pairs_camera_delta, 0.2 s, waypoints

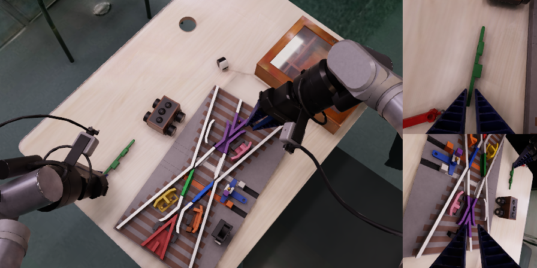R 116 -18 983, -60 45 66, -79 -43 -43, 20. L -237 98 1037, 31 -8 95, 89 37 -26, 15. Camera 1024, 0 -34 -94

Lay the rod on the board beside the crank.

R: position x=+0 y=+0 z=+0 rotation rx=+0.0 ry=+0.1 rz=+0.0 | L: position x=+0 y=+0 z=+2 rotation rx=-0.4 ry=+0.0 rz=-0.5 grip=-15
